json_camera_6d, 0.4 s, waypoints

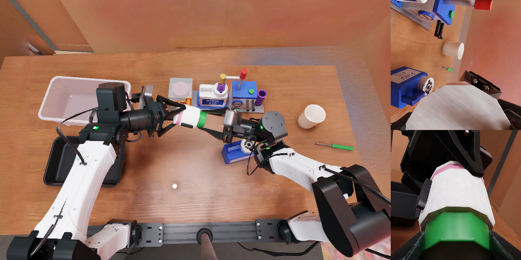R 25 -29 622, -97 -22 6, 22 -97 6, 46. L -48 -46 611, 87 -18 45, 31 -52 -80, 60. Camera 801, -1 -35 -94
{"right": {"position": [0.025, -0.029, 0.622], "rotation": [-0.042, -0.067, -0.997, 0.222, -0.973, 0.056], "gripper": 0.046}, "left": {"position": [-0.048, -0.046, 0.611], "rotation": [-0.378, -0.835, 0.400, 0.305, -0.520, -0.798], "gripper": 0.060}}

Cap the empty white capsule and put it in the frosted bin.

{"right": {"position": [0.010, -0.027, 0.593], "rotation": [0.019, 0.030, -0.999, 0.187, -0.982, -0.026], "gripper": 0.000}, "left": {"position": [-0.029, -0.022, 0.612], "rotation": [-0.284, -0.826, 0.488, 0.290, -0.559, -0.777], "gripper": 0.019}}
